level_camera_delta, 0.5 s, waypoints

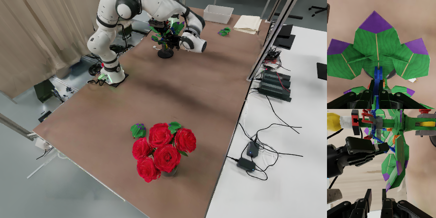R -12 602 1124, -74 18 65, 13 98 -12, 23. L -29 633 1251, 7 97 22, -95 -1 31, 9. Camera 866, -2 80 60, 100 3 0

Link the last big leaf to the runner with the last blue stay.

R500500500500500500501 L501503503500499500491
